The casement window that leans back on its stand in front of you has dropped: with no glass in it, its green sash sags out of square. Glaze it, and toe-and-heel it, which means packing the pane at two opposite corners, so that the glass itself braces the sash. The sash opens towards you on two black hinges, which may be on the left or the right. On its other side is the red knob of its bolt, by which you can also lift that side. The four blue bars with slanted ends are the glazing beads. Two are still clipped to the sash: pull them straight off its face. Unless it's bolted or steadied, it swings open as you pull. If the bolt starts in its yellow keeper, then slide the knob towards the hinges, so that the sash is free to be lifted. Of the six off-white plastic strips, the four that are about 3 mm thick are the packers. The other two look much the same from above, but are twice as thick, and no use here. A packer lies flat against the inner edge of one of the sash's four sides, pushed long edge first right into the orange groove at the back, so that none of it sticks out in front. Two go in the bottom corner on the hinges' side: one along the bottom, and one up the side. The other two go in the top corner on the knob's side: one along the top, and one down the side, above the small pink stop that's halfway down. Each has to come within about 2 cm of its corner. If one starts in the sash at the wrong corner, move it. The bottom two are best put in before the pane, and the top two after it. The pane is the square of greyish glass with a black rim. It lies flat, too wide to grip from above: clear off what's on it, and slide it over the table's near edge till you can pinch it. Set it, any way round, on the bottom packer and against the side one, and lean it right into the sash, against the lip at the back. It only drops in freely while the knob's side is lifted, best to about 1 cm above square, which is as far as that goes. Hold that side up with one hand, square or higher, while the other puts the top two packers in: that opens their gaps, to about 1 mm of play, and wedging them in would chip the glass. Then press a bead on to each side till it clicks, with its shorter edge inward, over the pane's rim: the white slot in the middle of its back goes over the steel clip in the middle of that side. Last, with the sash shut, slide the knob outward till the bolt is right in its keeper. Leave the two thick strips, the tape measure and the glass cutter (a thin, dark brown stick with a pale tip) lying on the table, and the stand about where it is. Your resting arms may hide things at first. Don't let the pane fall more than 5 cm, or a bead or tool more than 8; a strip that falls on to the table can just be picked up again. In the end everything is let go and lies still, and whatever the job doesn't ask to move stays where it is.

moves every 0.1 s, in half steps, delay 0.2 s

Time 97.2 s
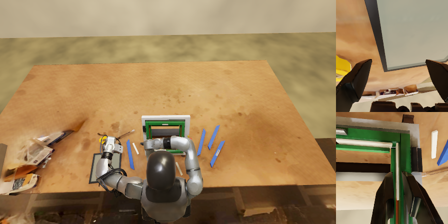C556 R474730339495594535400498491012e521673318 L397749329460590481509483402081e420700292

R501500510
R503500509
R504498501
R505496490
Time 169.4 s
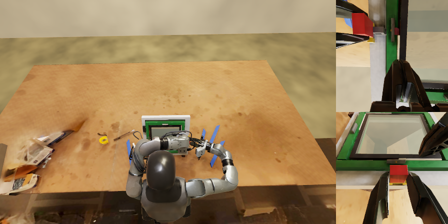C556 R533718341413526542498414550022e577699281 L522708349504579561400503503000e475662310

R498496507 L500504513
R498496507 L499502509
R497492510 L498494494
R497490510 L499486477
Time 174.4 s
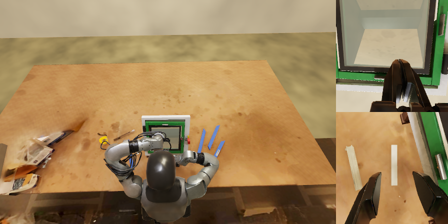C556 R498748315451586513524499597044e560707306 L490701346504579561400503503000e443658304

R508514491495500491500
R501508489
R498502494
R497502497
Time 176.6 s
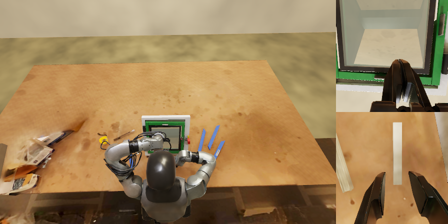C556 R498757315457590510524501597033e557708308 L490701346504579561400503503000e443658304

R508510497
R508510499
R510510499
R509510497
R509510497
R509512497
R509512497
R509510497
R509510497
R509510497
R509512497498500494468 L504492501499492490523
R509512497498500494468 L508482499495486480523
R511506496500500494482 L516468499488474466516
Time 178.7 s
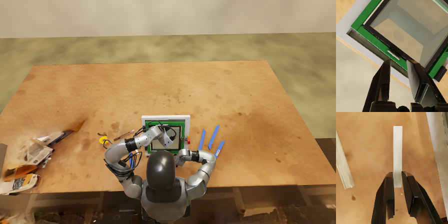C556 R499753315460591512525499597011e557705309 L496686346524583551424548457023e444657302

R496388533528492533490 L539440495471458440500
R496370550543490540490 L544444498469458441500
R495356567555492543490 L548448498467458440500
R501354576564492539490 L553456501465458440500
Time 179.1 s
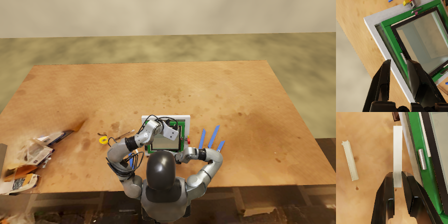C556 R501735321446581522523489597011e565695305 L503675346541579545462560430023e449655303

R503352583572492537490 L556460502465458442500
R511362581578492530490 L556466504464458445500
R518370578582494523490e523506450 L556470508462458445500
R527382571585496513490e517512456 L544484510465464455500
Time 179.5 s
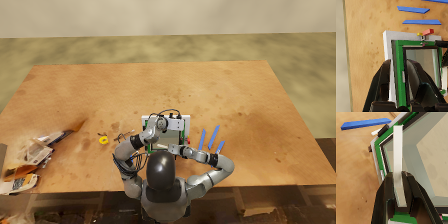C556 R502716331431559542524464590011e573690295 L512669346554572543496553415023e456654304

R536388568587498508490 L535494509471470464500
R543400557588502497490 L517516511482482479500
R546410548587504494490 L506534513492494488500
R551420538584506486490 L500526506
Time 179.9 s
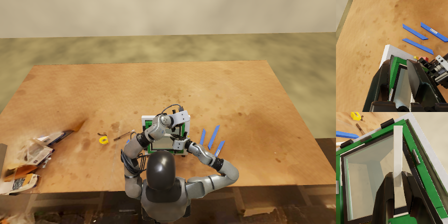C556 R508697345426525562527426562011e577692286 L521668348563565542528532409023e464655307

R555426532583508484490 L503508497
R556432523581512478490 L502496495
R559436518580514475490 L501496497
R557442512574516475490 L501496497
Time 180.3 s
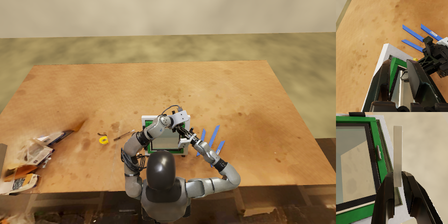C556 R515687350429502570523406525011e578693282 L520672349563565542529531409023e463658309

R556444510569516474490e501514491 L501496496
R546454505555514477490e500514494 L501496496
R541464503546512480490 L501496496
R526478502527508487490 L501498497
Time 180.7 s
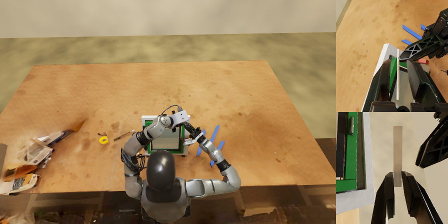C556 R525678353433481572509402482011e578695280 L520672349563565542529531409023e463658309

R515488501513504494490 L501496497
R507492502 L501496496
R507494502 L501496496
R507494502 L501498496
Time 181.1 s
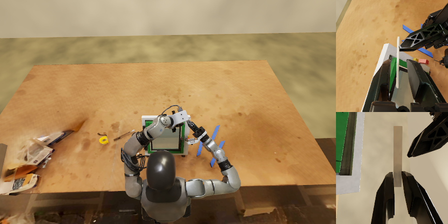C556 R528676353434475571501405468011e578696279 L520672349563565542529531409023e463658309

R505494502 L501498497
R505494502 L501498497
R505494502 L499498498
R507494502
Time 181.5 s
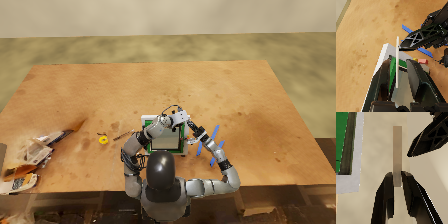C556 R528676353434475571501405468011e578696279 L521672349564564542529531409023e463658309

R507494502
R505494502
R505494502
R504496501
R504496501
R504496501
R503494501
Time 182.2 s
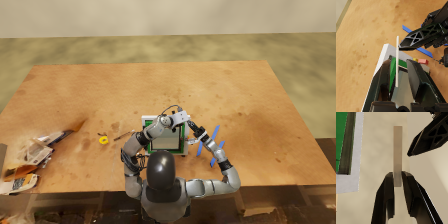C556 R528675353434475571501405468011e578696279 L520672349564564542529531409023e462658309

R503494501
R503496501
R504496501
R504496501
R504496501
R503496501
R503496501
R503496501
R503496501
R503496501 L501508504
R503496501 L503516508
R503496501 L503520509501498502500
R503496501 L505520509
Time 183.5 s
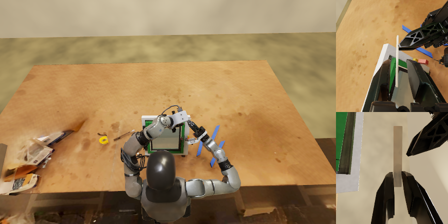C556 R528675353434475571500405467011e578696279 L520672350564564542528531409023e462658310

R503496501 L504512507
L504506501
hold
hold
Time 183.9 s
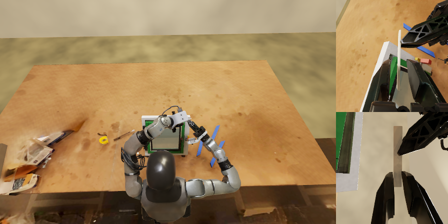C556 R529675353434475571500406467011e578696279 L521675351563565543529531410023e462660311

hold
L504498499
L506496498
L504496499
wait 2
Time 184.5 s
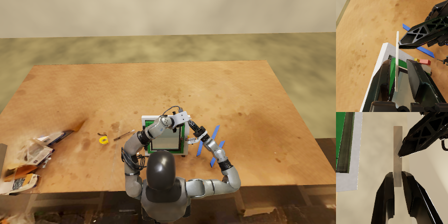C556 R529675354435475571500406467011e578696279 L521675351563565542529531409023e462660311

hold
L501498502500500500477
L501498502500500500477
L501500502500500500491
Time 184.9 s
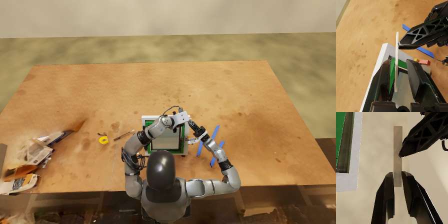C556 R529675353435475571500406467011e578696279 L522675351564565542529531409010e463660311

L503502497
L503502497
L503502497
L503502497
L503502497
L503502497
L503502497
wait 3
R500500500500500500540
R500500500500500500540
R497502499500500500535
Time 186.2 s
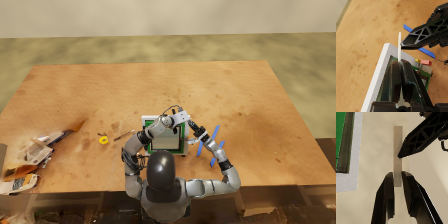C556 R529675354435475572500406467020e578696279 L522675351564565542528531409002e463660311

R497502499500498500516 L493496504
L493498504
L495498504
R497504499 L497498503
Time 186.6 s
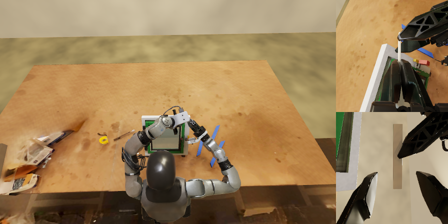C556 R529674354435474571500406467055e578696279 L522675350564565542528531409002e463660311

R497504499 L497498503
R510508486
R521512476
R516524461486496503500
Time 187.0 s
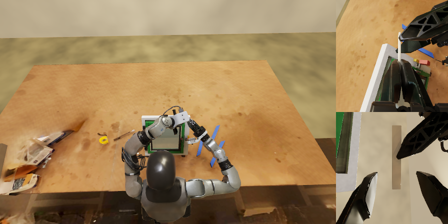C556 R529675353434475571501405467056e578696277 L522675351564565542528531409002e463660311

R502532451477490506500
R490554440456486507500 L495502504507502502499
R484568436445482506500 L491506505512504504499
R484580436439482506500 L487512506524508509499
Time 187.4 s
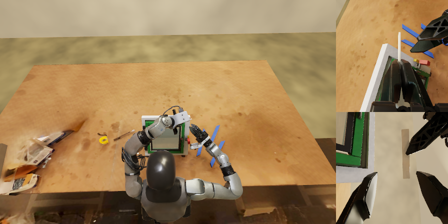C556 R532684346434486573503401484056e578696269 L522675351564565542528531409002e462660311

R487584439438480504500 L486516507534510512499
R496594453437484501500 L481522506544514512499
R504600467436486499500 L482526502551516514499
R509592490446492495500 L480530496555518513499
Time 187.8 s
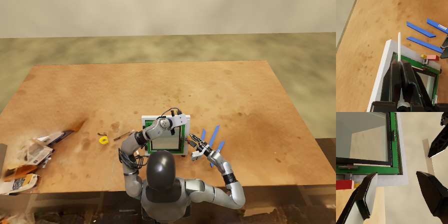C556 R531698337428510569505402519056e578695262 L518678352563561548523544413002e457663312

R512582504456494496500 L482530491557518512499
R511558520475494500500e504500543 L479536488558516510499
R507544525486492507500e502518548 L480538484558514508499
R503538527491490510500 L480540484551512506499
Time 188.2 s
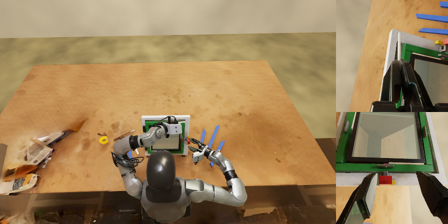C556 R533711336425530559499411545056e579691265 L513684353563549560512570429002e446669313

R505544526488490508500 L483540487544510504499
R500500500500500500500 L500500500500500500499
R500500500500500500500 L500500500500500500499
R493486492
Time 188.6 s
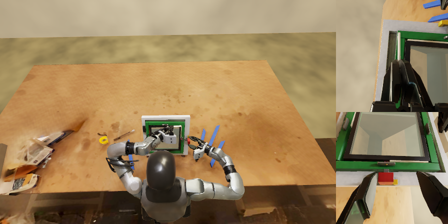C556 R533713340422529555499411546056e579692271 L508692352564536568507585448002e438676312

R487472513511496509500 L494508500
L504496499
Re501542489 L502496499
Re500542487 L502496499
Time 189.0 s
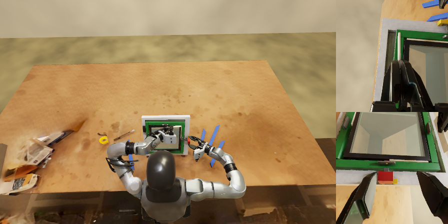C556 R533713339422530555498411545057e579688272 L508693352564537567507585447002e438676312

L502496499
L502496499
L502496499
hold
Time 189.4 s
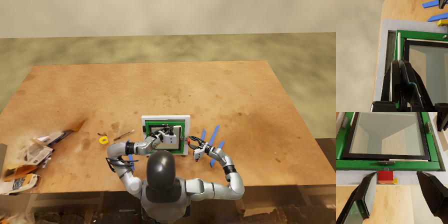C556 R533713339422529555499411545057e579693271 L508693352564537567507585447002e438676312

hold
L500500506506502498499e498506501
L499508515512502498499e494516500
L499512515515504499499e492518501
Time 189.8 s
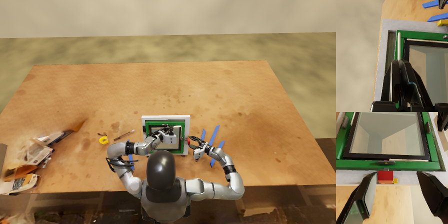C556 R533713339422529555499411546057e579693271 L508692352564536568507585448002e438676312

L501506508511502501499e496510501
L501500504506502500499
hold
hold
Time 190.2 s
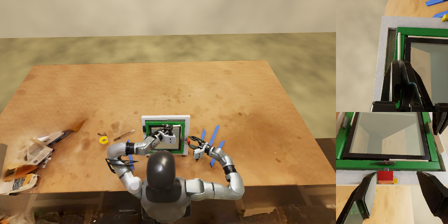C556 R533713339422529555499411546057e579693271 L508694354565532569507588453002e437678312

hold
hold
R499508498496498501500
R498518494493496504500
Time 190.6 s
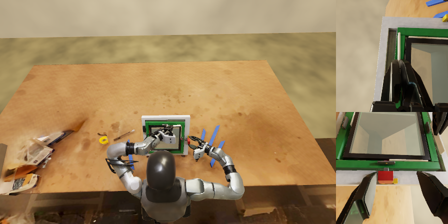C556 R533713339422529555499411546057e579693271 L508694354566531569507588453002e437678312

R499526498491494505500
R501532502490496501500
R503532508493498498500
R502532512495498498500
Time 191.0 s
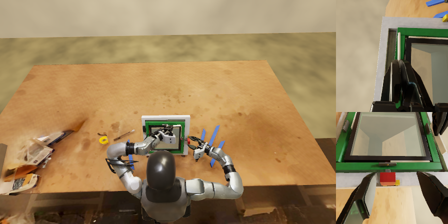C556 R532714340420527553501412547057e579695273 L508694354566531569507588453002e437678312

R503526509496498495500
R503522501494500494500
R503518497494500494500
R501512497
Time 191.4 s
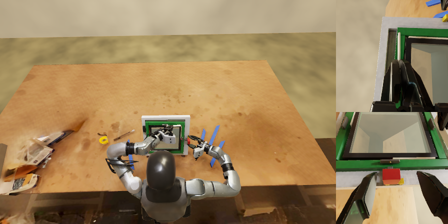C556 R533717342419527552502413548057e578698275 L508694354566531569507588453002e437678312

R502510499
R502508499
R502508499
R502508499
R502508499
R502508499
R502508499
R502504499
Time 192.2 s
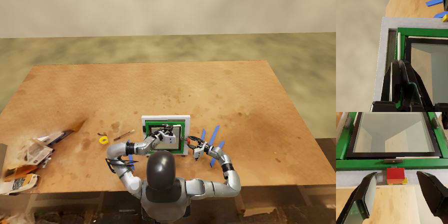C556 R532718341419528551501413549057e578698275 L508694354566531569507588453002e437678312

hold
hold
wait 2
R503504501502500499460
R503506501500500500460
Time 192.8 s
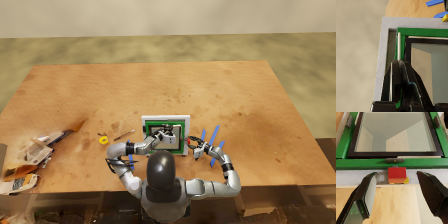C556 R533718341419529551500413550057e578698275 L508694354566531569507588453002e437678312

R502504499500500500460
R497500499500498500477
R497500499501500502479
R499500498501500502479
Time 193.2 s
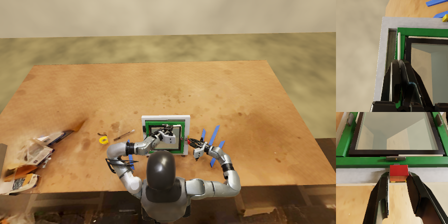C556 R533719341420530552500413550022e578698275 L508694354566531569507588453002e437678312

R499494503501500502479 L501500502
R498488507 L501502504
R498482511 L502502506
R499476515 L504504505502502499499
R497474516 L503502503
R498474518
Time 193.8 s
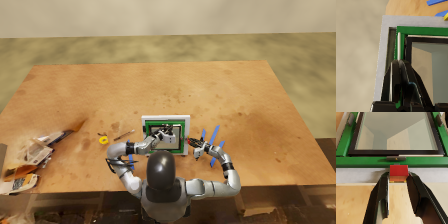C556 R533718342420531551499414550022e578698276 L508695355565531569507588454002e437679312

R498480513
R499486509
R499490509
R498490507
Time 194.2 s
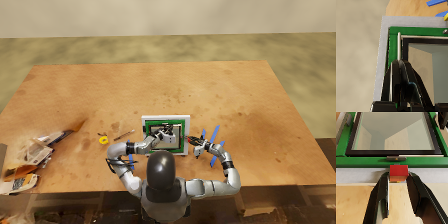C556 R533716343419531550498414551022e578697277 L508695355566531568507588454002e437679312

R498490507
R498490507
R498492507
R498492507
R498490507
R498492507
R498492507
R498492507
R498492507
R498490507 L501502504
R498490507 L501506510499500503499
R498492507 L502508512
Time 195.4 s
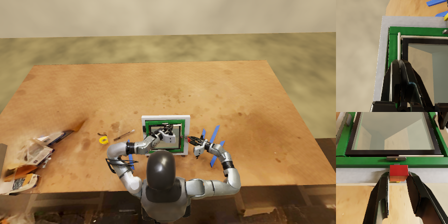C556 R533716343419531550498414551022e578697277 L508695355566531568507589454002e437679312

R498492507 L501508510
R498492507 L503506508
R498490507 L503506508
R498490507 L503506509
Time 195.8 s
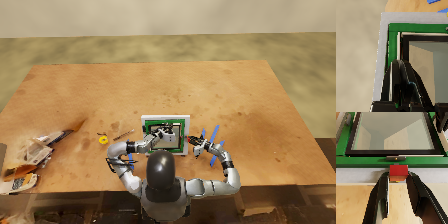C556 R533716343419531550498414551022e578697277 L508696357566532569506588454002e437679312

R498492507 L501506510
R498492507 L499502509
R498492507 L499500504
R498492507 L498500505
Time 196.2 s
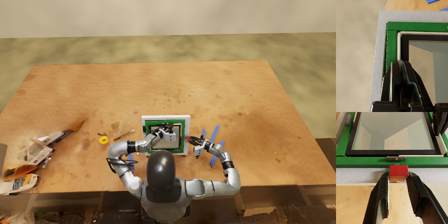C556 R533716343419531550498414551022e578697277 L509697358566532568505588453002e437680313

R498492507 L498500505
R498492507 L498500505
R498492507 L498500505
R498492507 L498500505
R498492507 L498500505
R498492507 L497500503
R498492507 L497500503
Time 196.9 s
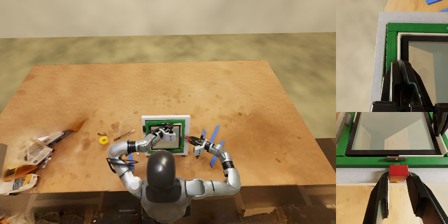C556 R533716343419531550498414551022e578697277 L509697358567532567505588453002e437680313

R498492507 L497500503
R498492507 L497500503
R498492507 L497500503
R498492507 L497500503500498500529
R498492507 L497500503500498500529
R498492507 L497500503500498500519
R498492507 L497510499
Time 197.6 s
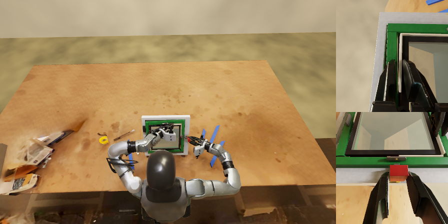C556 R533716343419531550498414550022e578697277 L509695359567529568507589455026e437680313

R498492507 L497510499
R498492507 L497510497
R498492507 L497510497
R498492507 L497506491
R498492507 L497502484
R498492507 L499496473
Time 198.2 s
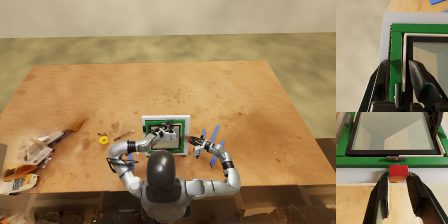C556 R533716343419531550498414550022e578697277 L509695359567529568507589455029e437680313

R498492507 L502486463
R499494504 L509480457
R499498504 L507482458
R499500503 L506490468
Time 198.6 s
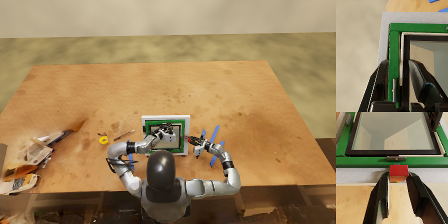C556 R533716343419531550498414551022e578697277 L508694356565531570506589454029e437679312

R498502501 L506496479
R498504501 L504498488
R498504501 L505498490
R498504501 L506498492
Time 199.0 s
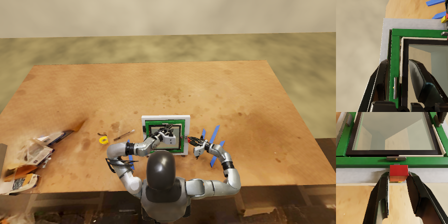C556 R533717343419531550499414550022e578697277 L508693353565532569506589454029e437677312

R498504501 L506498492
L506498492
R499498504 L506498492
R499496504 L506498492
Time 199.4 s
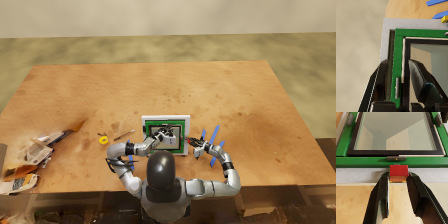C556 R533718342419531550499414550022e578698276 L508693352565532570506589454029e437677312

R498496505 L506500492
R498496505 L504500492
R499496504 L502500495
R499496504
